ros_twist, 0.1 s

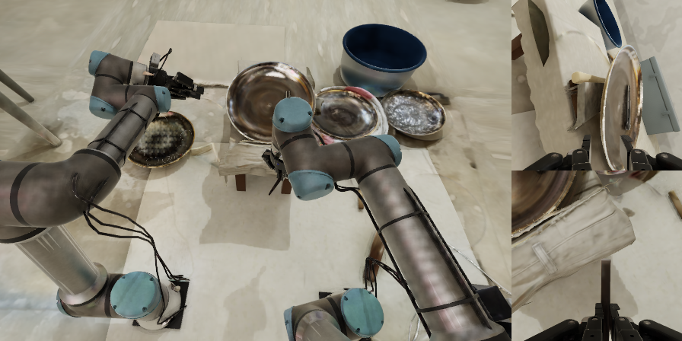R 333 -75 337, 16 -2 -99, -49 -87 -6, 10. L 619 220 379, 17 -88 -45, -26 -48 84, 34. Camera -99 -19 1018, 55 3 -84, 7 -100 1

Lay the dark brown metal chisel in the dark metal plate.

right_twist: {linear: {x: 0.248, y: 0.094, z: 0.064}, angular: {x: -0.11, y: -0.13, z: 0.48}}
right_gripper: {position: 0.000}
left_twist: {linear: {x: 0.000, y: 0.000, z: 0.000}, angular: {x: 0.00, y: 0.00, z: 0.00}}
left_gripper: {position: 0.034}
